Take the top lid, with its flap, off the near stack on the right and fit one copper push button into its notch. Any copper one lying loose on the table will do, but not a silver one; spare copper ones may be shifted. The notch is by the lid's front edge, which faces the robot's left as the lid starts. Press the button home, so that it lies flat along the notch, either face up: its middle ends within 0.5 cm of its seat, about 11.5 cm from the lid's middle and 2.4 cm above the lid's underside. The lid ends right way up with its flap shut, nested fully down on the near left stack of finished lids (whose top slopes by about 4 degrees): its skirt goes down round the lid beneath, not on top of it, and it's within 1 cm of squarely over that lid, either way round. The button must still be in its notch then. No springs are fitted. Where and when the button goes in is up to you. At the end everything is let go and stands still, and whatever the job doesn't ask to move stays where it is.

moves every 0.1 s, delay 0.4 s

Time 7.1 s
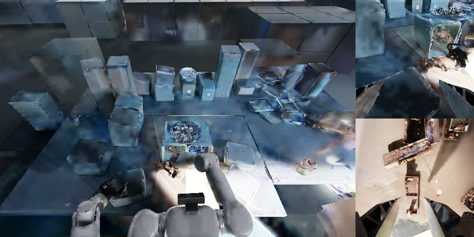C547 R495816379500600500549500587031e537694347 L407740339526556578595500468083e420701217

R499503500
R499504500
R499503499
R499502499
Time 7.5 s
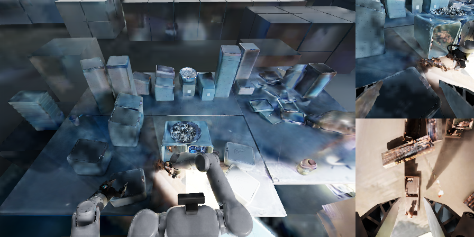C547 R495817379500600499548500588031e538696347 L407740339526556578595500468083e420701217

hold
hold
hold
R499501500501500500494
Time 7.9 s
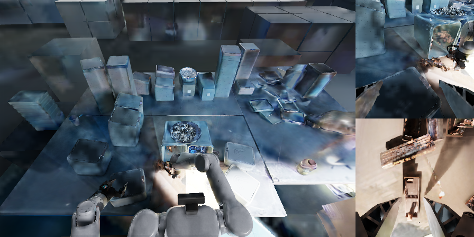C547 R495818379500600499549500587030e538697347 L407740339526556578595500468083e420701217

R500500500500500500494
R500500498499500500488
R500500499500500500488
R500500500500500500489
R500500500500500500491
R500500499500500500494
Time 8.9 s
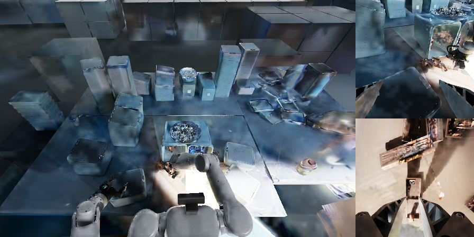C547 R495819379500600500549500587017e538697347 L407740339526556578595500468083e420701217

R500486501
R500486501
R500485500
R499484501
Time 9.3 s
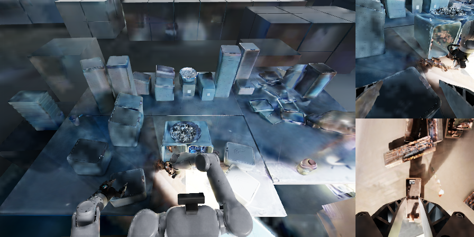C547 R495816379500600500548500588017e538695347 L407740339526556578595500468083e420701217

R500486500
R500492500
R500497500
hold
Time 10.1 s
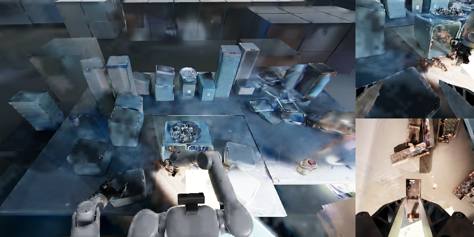C547 R495808379500600500548500587017e540688347 L407740339526556578595500468083e420701217

R496499503500498505500e510502502
R495499502500497507500e513503503
R496499503500496508500e517503503
R495498503500495509500e520505504
R495497503500494510500e523505503
R495495503500493512500e525506503
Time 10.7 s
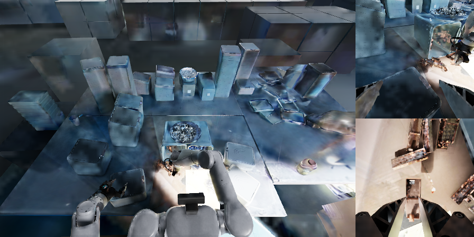C547 R494807381495600501545502589017e543688348 L407740339526556578595500468083e420701217

R496493504501492512500e528506502
R498491504502492512500e530507501
R500490503502491513500e532508500
R503488502502490513500e534508498
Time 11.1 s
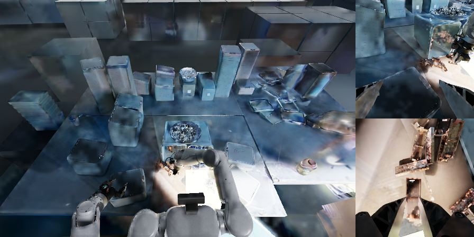C547 R491806382481598500536506593017e551690349 L407740339526556578595500468083e420701217

R507487502502489512500e535509496
R511486501503488511500e536509494
R516486501505487511500e537509492
R520486499505486510500e537509490
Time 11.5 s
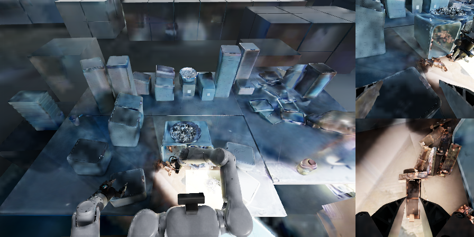C547 R490802384465593500520508598017e563692350 L407740339526556578595500468083e420701217

R526487499505486507500e536509488
R532489498506486505500e536509486
R537491497507486504500e536508483
R542493496507486501500e535508481
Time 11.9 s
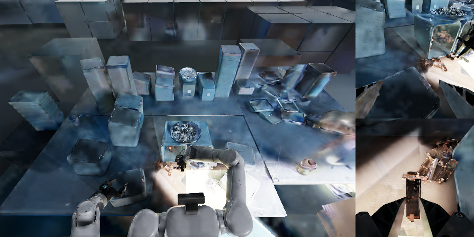C547 R495796385451587496498503600017e577696348 L407740339526556578595500468083e420701217

R547496496507486499500e533507480
R551498496507487497500e532507478
R557500496507488494500e530506477
R559501495507488493500e528505476
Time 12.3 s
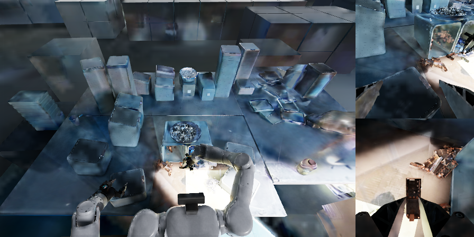C547 R506792385447584493478494597017e589698344 L407740339526556578595500468083e420701217

R562502495506489491500e526504476
R564502495505490489500e524504476
R564501496505491488500e521503476
R563501495505492488500e520502476
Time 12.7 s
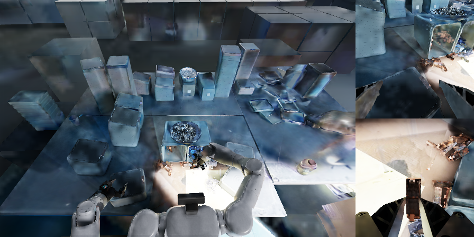C547 R530791384455589492454484588017e603701335 L407740339526556578595500468083e420701217

R562500494504493488500e517501477
R559499493503494488500e515501479
R554498494502495488500e512501481
R548497494501497489500e510501484
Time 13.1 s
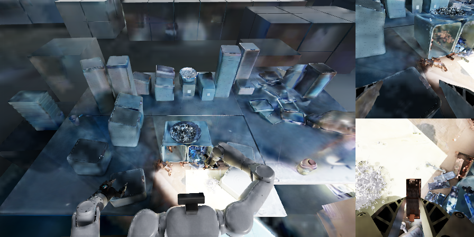C547 R553791384469595494440485578017e612702327 L407740339526556578595500468083e420701217

R540496495501498491500e508500486
R532496495501498492500e507500488
R524497495501498494500e505500491
R513499496500499497500e503500495
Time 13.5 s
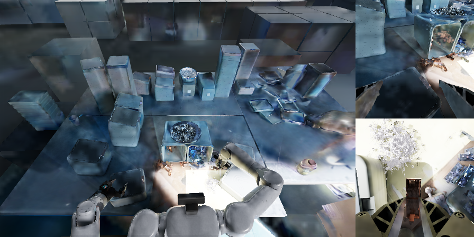C547 R580791383489599498430494571017e618703318 L407740339526556578595500468083e420701217

R506500498e501500498
hold
hold
hold
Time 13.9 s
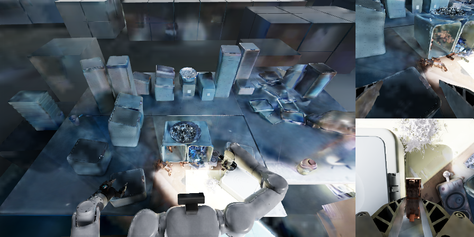C547 R592789382499600500427499569017e621703314 L407740339526556578595500468083e420701217

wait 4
R503503496
R505506492
R506507491500499501500
R506507491
R505506492
R503505493
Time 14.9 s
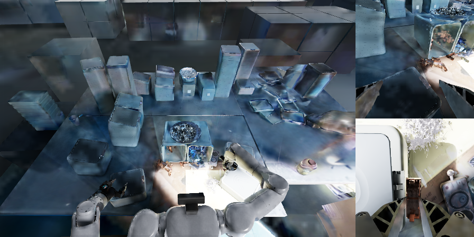C547 R594790381500600500427500569017e621703313 L407740339526556578595500468083e420701217

R502506494
R502507495499499501500
R502507496
R502506497
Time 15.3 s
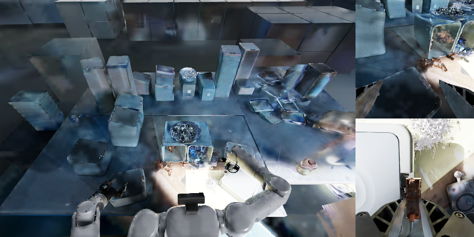C547 R596792378500600500427500568017e623703311 L407740339526556578595500468083e420701217

R502506497
R501505497
R501504498
R500504499
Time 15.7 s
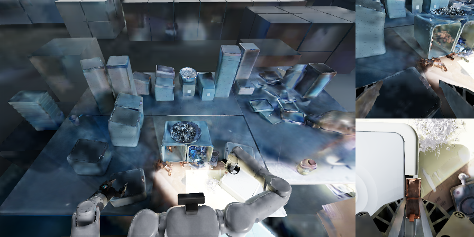C547 R597794377499600499426500567017e623703310 L407740339526556578595500468083e420701217

R500505499
R500505499
R500504499
R500503499500500500514
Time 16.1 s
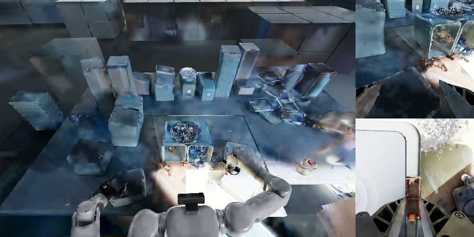C547 R597796376499600499426500567017e623704310 L407740339526556578595500468083e420701217

R500501500500500500508
hold
hold
hold
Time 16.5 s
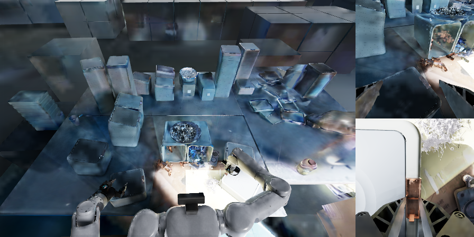C547 R598797376499600499426500567019e623704310 L407740339526556578595500468083e420701217

hold
hold
R500495500
R500489500
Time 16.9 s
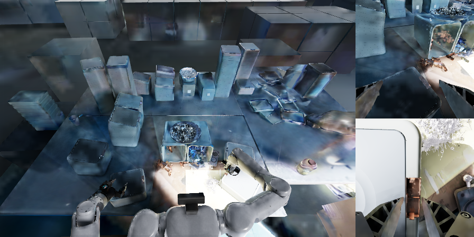C547 R598797376499600499426500567025e623704310 L407740339526556578595500468083e420701217

R499491501
R499496502
hold
hold
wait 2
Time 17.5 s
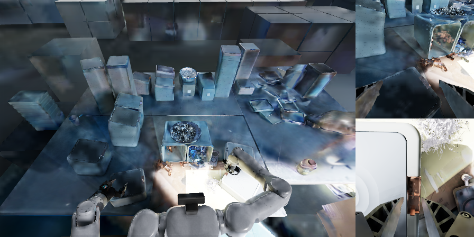C547 R598795376499600499426500567025e623703309 L407740339526556578595500468083e420701217

hold
R499499500500500501494
R500499500500500500494
R501499500500500500488
R500500500500500500489
R500500500500501500491
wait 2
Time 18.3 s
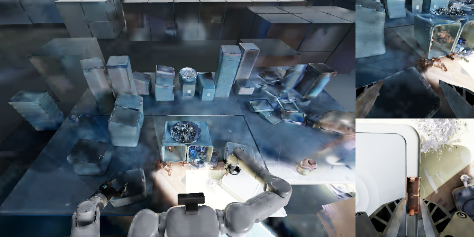C547 R597795376499600499426500567017e624703309 L407740339526556578595500468083e420701217

hold
hold
hold
R500504500
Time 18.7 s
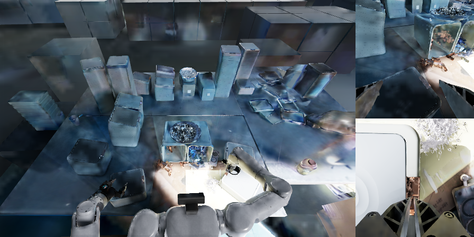C547 R597795376499600499426500568003e624703309 L407740339526556578595500468083e420701217

R500507500
R501510500
R501511500
R501508499
R500504499
R501497499500499500507
R501491499500499500507
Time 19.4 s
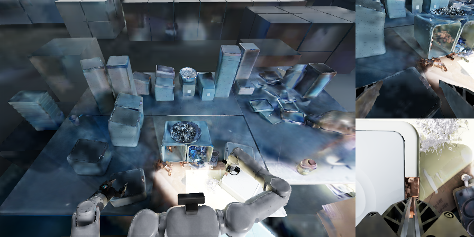C547 R597796376498600499427499568003e623704310 L407740339526556578595500468083e420701217

R501486499500500500505
R500488501
R500489501501500500519
R500487501500500500519
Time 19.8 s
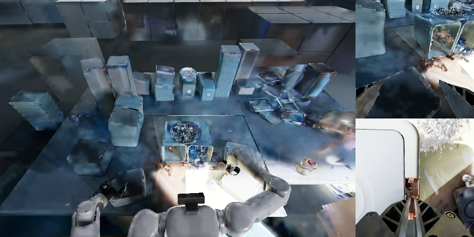C547 R598797376499600499426500568006e623704310 L407740339526556578595500468083e420701217

R500485501500500500510
R500488501
R500495501
hold
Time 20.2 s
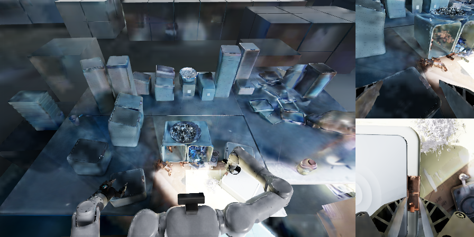C547 R598793376499600499426500568018e624703309 L407740339526556578595500468083e420701217

hold
hold
Re500499499
R502500500501499499500e500498500
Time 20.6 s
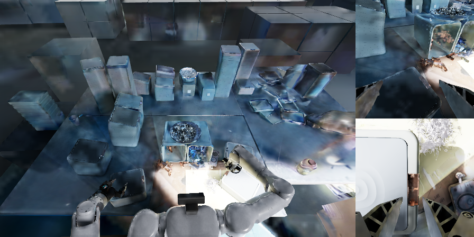C547 R598789376499600499426500568027e624702308 L407740339526556578595500468083e420701217

R503500501e500497500
R504500501501498499500e500496500
R506500501501498498500e500494500
R509499501501498498500e500492500
R510499502501497498500e500490500
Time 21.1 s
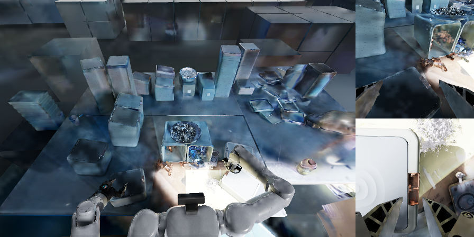C547 R598789376499600500426500567027e624701308 L407740339526556578595500468083e420701217

R512498502502497497500e500489500
R514498501502497497500e500488499
R516497499501497497500e500487498
R519497498501497497500e501487497
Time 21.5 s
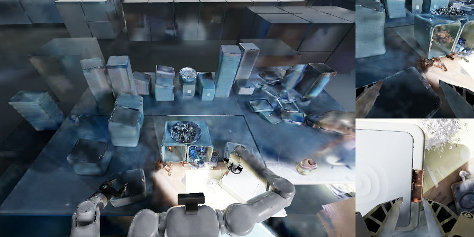C547 R601789376501600500424501565027e624699308 L407740339526556578595500468083e420701217

R520496498502498497500e501486495
R522496496501498497500e501485494
R524496494501498497500e501485493
R525496492501499497500e501485491
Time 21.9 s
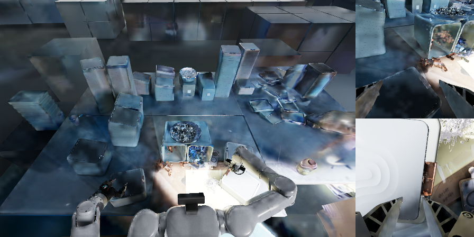C547 R606789376505600502422503562027e624695307 L407740339526556578595500468083e420701217

R526495490e501486490
R525495488e501486489
R526495486501501498500e501487487
R526495484e501488487
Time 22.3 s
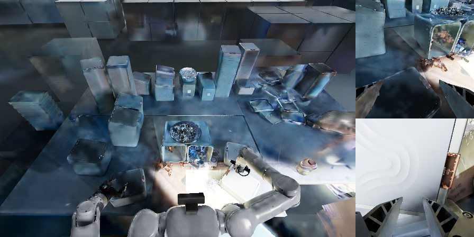C547 R614789374508600503420505559027e625689305 L407740339526556578595500468083e420701217

R523496482500501500500e501489486
R523497480499502501500e501491486
R522498480500502501500e501492485
R520499479500503502500e501493485
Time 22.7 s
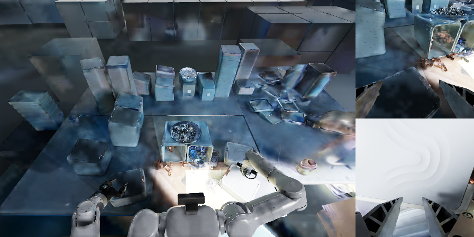C547 R626788368511599503420507560027e626683300 L407740339526556578595500468083e420701217

R516500478500503502500e501494485
R515500478500503502500e501495485
R511501479500503503500e501496485
R509502480500503503500e501498486
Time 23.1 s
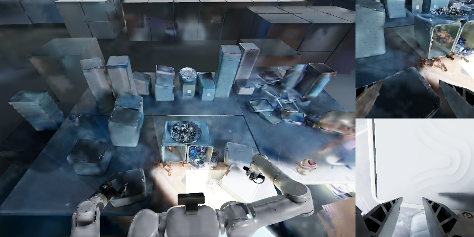C547 R635788360510600502421507561027e626680295 L407740339526556578595500468083e420701217

R507503481500503503500e501498487
R504503483500503504500e501499489
R503503485500502503500e500499490
R503502487500502502500e500500491
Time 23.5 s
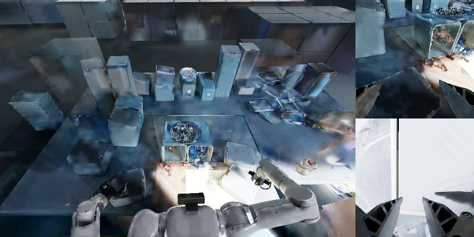C547 R641789349505600500424504565027e627678289 L407740339526556578595500468083e420701217

R501502490e500500493
R500502493500501502500e500500495
R500501496e500500497
Re500500498
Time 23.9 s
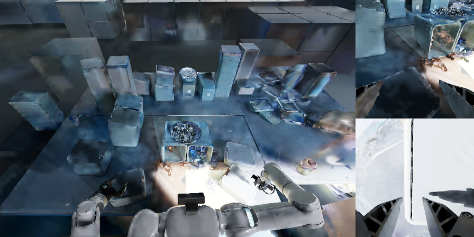C547 R643790342501600499426501568027e627678285 L407740339526556578595500468083e420701217

hold
hold
hold
hold
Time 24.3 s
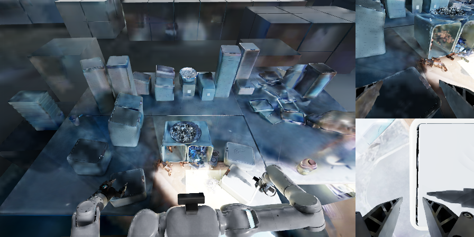C547 R644791340499600499427500568027e627678283 L407740339526556578595500468083e420701217

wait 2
R500504500
R501508500
R501509500
R501509499
R501508499
R500507499
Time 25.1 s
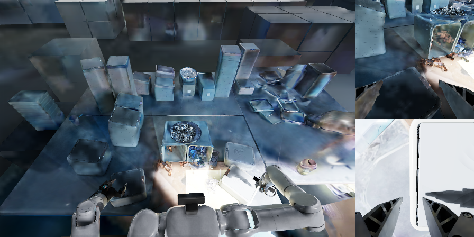C547 R644791340499600499427500568027e628678283 L407740339526556578595500468083e420701217

R500507499
R501506499
R501504500
R500504500
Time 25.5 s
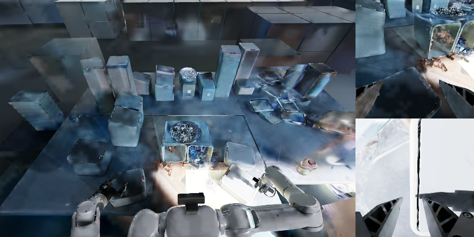C547 R644794340499600499427500568027e628681283 L407740339526556578595500468083e420701217

R500504500
R500504499
R501504500
R500504500
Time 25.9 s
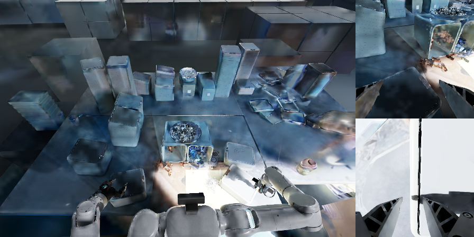C547 R644796340499600499427500568027e629683284 L407740339526556578595500468083e420701217

R499504499
R499505499
R500506498
R500506498e500500504
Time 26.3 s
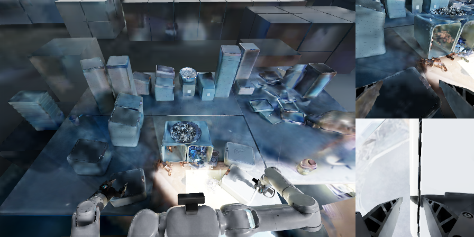C547 R644798340499600499427500568027e629684284 L407740339526556578595500468083e420701217

R499507497e500499504
R499507496
R499506497
R500503499
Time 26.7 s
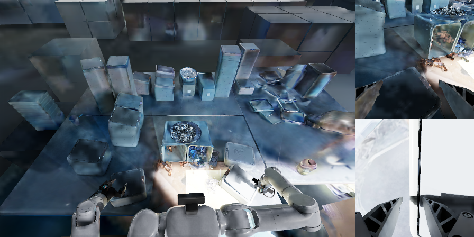C547 R645798340499600499427500568027e629684284 L407740339526556578595500468083e420701217

hold
R498501500
R498501500
R498501500
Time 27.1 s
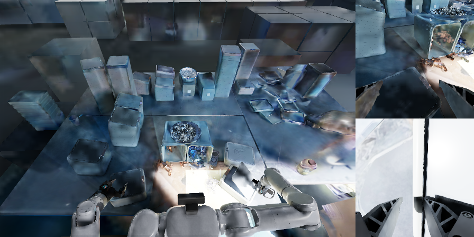C547 R645800339499600499427500568027e629684285 L407740339526556578595500468083e420701217

R498501500
R498501500
hold
hold
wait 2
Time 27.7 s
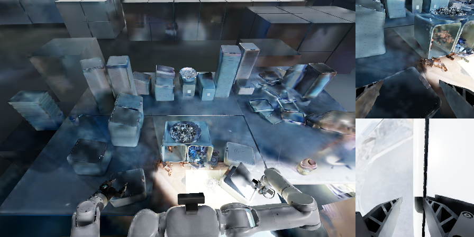C547 R645800339499600499427500568027e629684285 L407740339526556578595500468083e420701217

hold
R498500501500499501494
R497500502500499501494
R497501502500500500487
R497501502500500500490
R499500501500500500483
R500500500500500500487
R500500499500500500489
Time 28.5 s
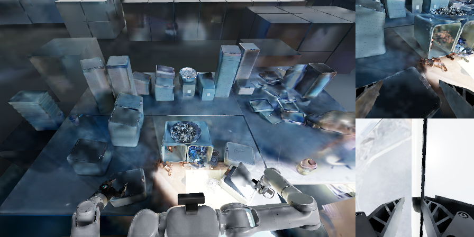C547 R645800340499600499427499568020e629685285 L407740339526556578595500468083e420701217

R500500499500500500489
R501500499499500500489
R501496500
R501491500
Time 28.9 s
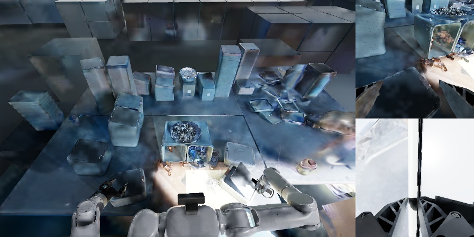C547 R644800340498600500427499568012e629685285 L407740339526556578595500468083e420701217

R502486500
R504483500
R505482501
R505486501
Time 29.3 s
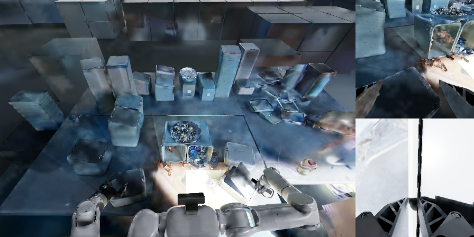C547 R643800340498600499427499568012e629684285 L407740339526556578595500468083e420701217

R504486501
R504484500
R505482501
R505482501e494482502
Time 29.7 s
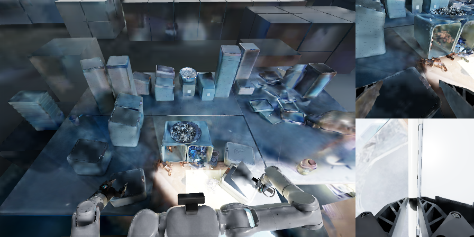C547 R643795340497600499427499568012e628680285 L407740339526556578595500468083e420701217

R504487501e495486503
R505493500
R504497500
R503498500
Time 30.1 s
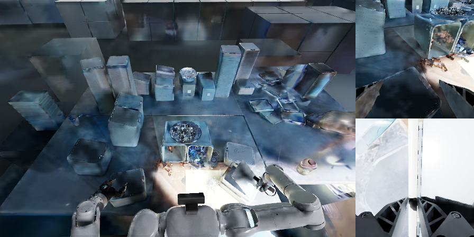C547 R643789340497600499427498568012e627676284 L407740339526556578595500468083e420701217

R504498500
R504498500
R504498500
R504498500
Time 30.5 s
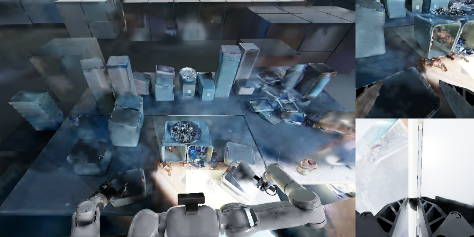C547 R643787340497600499427499568012e626673285 L407740339526556578595500468083e420701217

R504498500
R503498500
R503499500
R502499500
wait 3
R499496503501499499490e499497501
R495488512502497498490e495489504
